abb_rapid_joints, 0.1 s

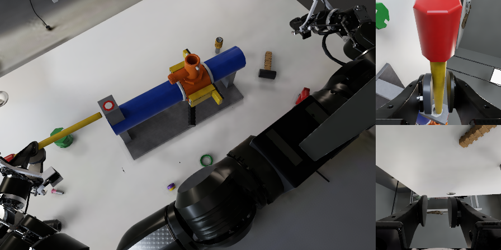R joints -7 53 18 75 54 15 -41, 314 -470 156, 76 -11 -64, 15 99 1, 35. L joints -23 -64 15 51 37 -6 -64, 359 400 230, 76 -56 -32, 37 -4 93, 16. Camera -6 206 852, 30 -21 -93, -58 -82 0
T_ROB_R: MoveAbsJ [-7.0,52.5,18.0,74.7,54.3,15.2,-41.0], vmax, fine, tool0;
T_ROB_R: g_MoveTo 34.8;
T_ROB_L: MoveAbsJ [-23.1,-63.7,15.0,50.6,37.1,-5.6,-63.7], vmax, fine, tool0;
T_ROB_L: g_MoveTo 16.4;

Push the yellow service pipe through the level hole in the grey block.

T_ROB_L: MoveAbsJ [-20.6,-63.0,14.4,52.9,36.2,-5.3,-61.8], vmax, fine, tool0;
T_ROB_L: g_MoveTo 1.9;
